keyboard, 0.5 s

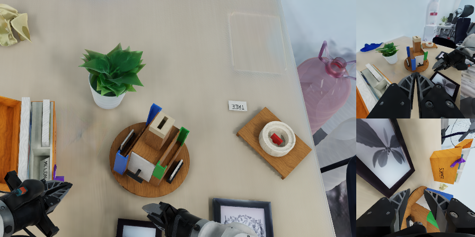R 144 1104 329, -64 62 46, -52 -78 34, 34. L -56 939 319, 66 50 56, 65 0 -76, 0. Camera 1170, 17 87 47, 98 -19 0

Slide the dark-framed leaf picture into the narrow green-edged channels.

R> d8 f7 s35 k8 q10 l14
